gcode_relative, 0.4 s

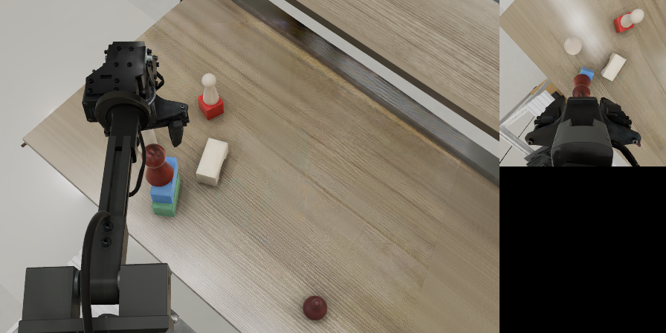R 199 175 162, -2 -1 -100, 78 -62 -1, 48. Camera 7 -146 833, 32 27 -91, 65 -76 0

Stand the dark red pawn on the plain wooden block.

G91 G1 X-1.9 Y-0.9 Z-6.5 A-0.1 B0.1 C-0.1 S49.6
